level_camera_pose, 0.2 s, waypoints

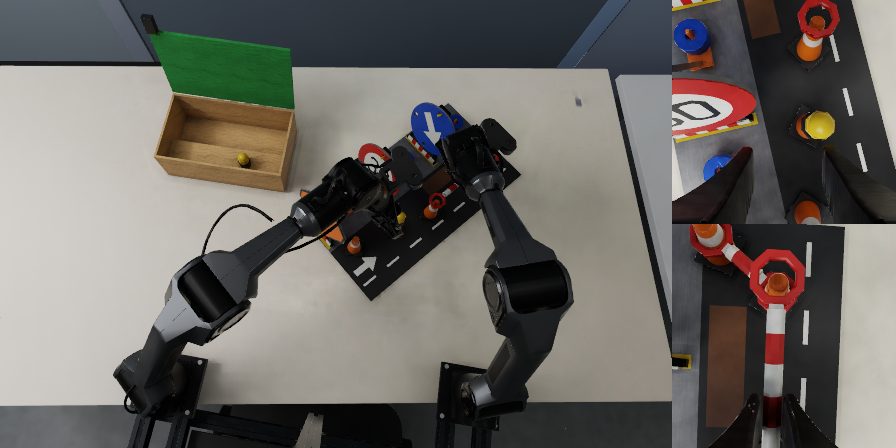R 290 874 383, 26 94 22, 63 1 -78, 10. L 112 826 305, 39 90 19, 45 0 -89, 41. Camera 970, 1 95 30, 100 -1 0
R572718346526594522563501422010 L528707326539590519545500411041

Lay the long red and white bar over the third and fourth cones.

R572719346526594522563501422000 L519704331533592522555500417041
